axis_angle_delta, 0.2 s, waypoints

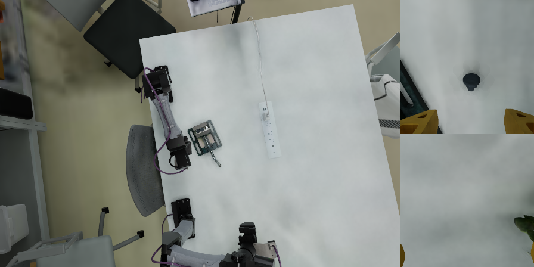R 275 -397 299, 43 1 -90, -1 -100 -2, 93. L 40 -4 70, -2 -12 -99, -100 10 1, 46. Camera 127 -18 1262, 1 7 -100, 99 -17 0

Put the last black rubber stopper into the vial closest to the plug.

right position: 0.0 0.0 0.0; rotation: 0.80 -0.44 0.41 0.1
left position: -0.1 -0.7 -1.5; rotation: 0.99 -0.11 -0.01 9.2; gripper: 4.6
